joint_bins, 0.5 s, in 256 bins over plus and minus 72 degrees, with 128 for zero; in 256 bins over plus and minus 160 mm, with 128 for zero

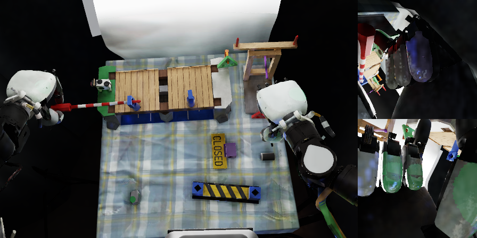R joints -22 -49 49 -99 -28 40, 467 -155 123, 6 57 -82, -99 -9 -13, 38, tips 51 108 67, 58 48 73, 29 84 -6, 46 77 -14, 60 74 -27. L joints 22 -43 73 73 4 -21, 504 348 126, 5 -41 -91, 100 4 3, 18, tips 25 -92 77, 28 -52 82, 19 -76 9, 36 -75 -1, 51 -74 -12. Camera 165 -7 924, 36 6 -93, 1 -100 -6

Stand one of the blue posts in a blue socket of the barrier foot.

147 96 185 129 203 121 121 128 129 128 128 127 128 128 128 128 128 128 128 128 128 128 132 130 134 133 119 119 0 128 128 128 128 128 128 128 128 128 128 128 128 128 128 128
